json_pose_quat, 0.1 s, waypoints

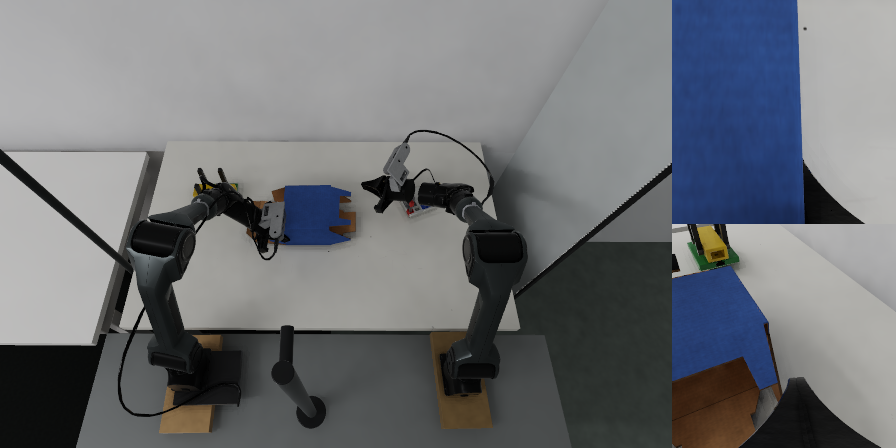R 438 -96 131, 39 81 -45, 90 -43 1, 0. L 327 125 40, -6 -58 -81, -100 1 6, 2. Camera -160 -27 1014, 48 1 -88, 3 -100 0
{"right": {"position": [0.438, -0.096, 0.131], "rotation": [0.279, -0.719, -0.455, -0.447], "gripper": 0.000}, "left": {"position": [0.327, 0.125, 0.040], "rotation": [0.239, 0.676, -0.670, 0.194], "gripper": 0.002}}

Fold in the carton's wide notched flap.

{"right": {"position": [0.439, -0.095, 0.132], "rotation": [0.280, -0.716, -0.456, -0.447]}, "left": {"position": [0.334, 0.132, 0.045], "rotation": [0.189, 0.682, -0.675, 0.206], "gripper": 0.000}}
